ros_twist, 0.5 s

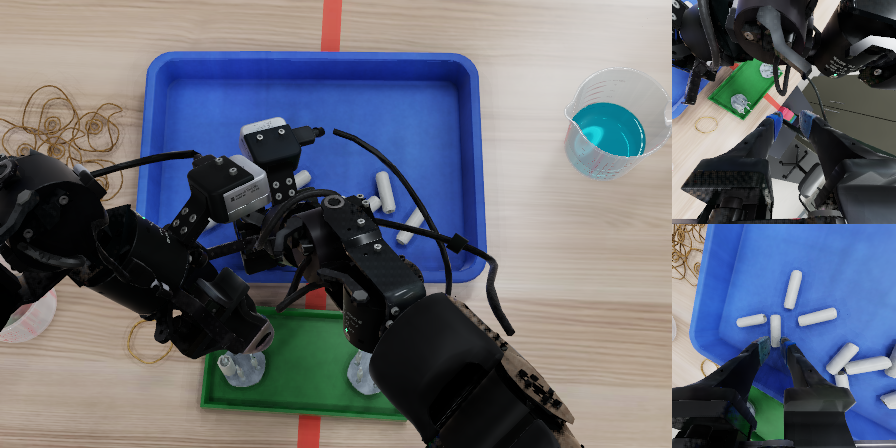R 343 57 22, 33 40 -86, 43 -87 -24, 12. L 202 32 201, -16 -60 -78, -57 -59 57, 21. Camera 53 -39 900, 32 2 -95, 7 -100 0

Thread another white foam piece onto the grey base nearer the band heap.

right_twist: {linear: {x: -0.013, y: -0.011, z: 0.059}, angular: {x: 0.05, y: -0.13, z: 0.04}}
right_gripper: {position: 0.007}
left_twist: {linear: {x: 0.000, y: 0.000, z: 0.000}, angular: {x: 0.00, y: 0.00, z: 0.00}}
left_gripper: {position: 0.021}
